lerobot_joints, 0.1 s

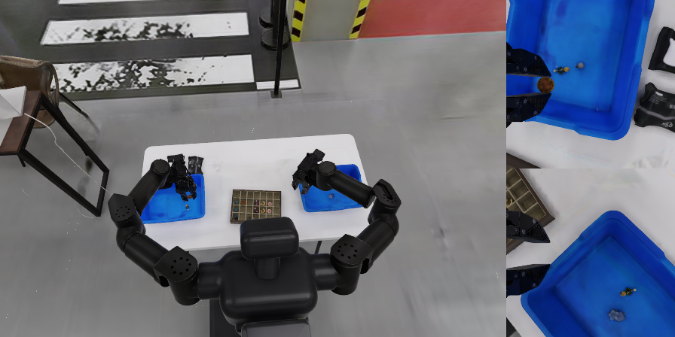R joints -65 -50 80 -95 -159 3 -78, 462 -220 118, 1 0 -100, -66 -75 0, 31. L joints -74 51 -85 -72 149 54 64, 464 308 104, -1 0 -100, 22 -98 0, 23. Camera -160 44 1437, 50 -3 -87, -7 -100 0
{"right_j1.pos": -65.3, "right_j2.pos": -50.4, "right_j3.pos": 80.0, "right_j4.pos": -95.2, "right_j5.pos": -159.2, "right_j6.pos": 3.5, "right_j7.pos": -78.1, "right_grip.pos": 30, "left_j1.pos": -73.6, "left_j2.pos": 50.7, "left_j3.pos": -85.2, "left_j4.pos": -71.5, "left_j5.pos": 149.0, "left_j6.pos": 53.6, "left_j7.pos": 63.5, "left_grip.pos": 22}

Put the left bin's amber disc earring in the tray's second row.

{"right_j1.pos": -63.6, "right_j2.pos": -57.6, "right_j3.pos": 78.4, "right_j4.pos": -95.3, "right_j5.pos": -161.6, "right_j6.pos": 0.6, "right_j7.pos": -76.0, "right_grip.pos": 30, "left_j1.pos": -74.1, "left_j2.pos": 51.1, "left_j3.pos": -85.0, "left_j4.pos": -72.6, "left_j5.pos": 149.9, "left_j6.pos": 53.1, "left_j7.pos": 64.7, "left_grip.pos": 15}
